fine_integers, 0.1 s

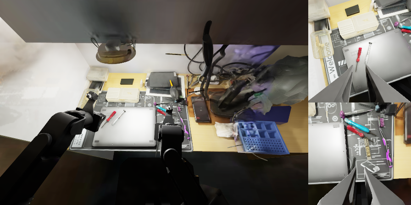R 370 -31 78, 35 -3 -93, -7 -100 0, 20. L 420 259 121, 51 -16 -84, -34 -94 -3, 30. Base. Camera 219 26 594, 50 0 -87, 0 -100 1
36978,-3083,7775,30720,-1001,5651,1978,41995,25931,12054,29058,-5193,8541,2955,0,0,0

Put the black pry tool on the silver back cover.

37133,-2777,7365,30621,-1484,5594,1988,41635,26691,12653,29049,-4652,9058,2956,-8,1,-7
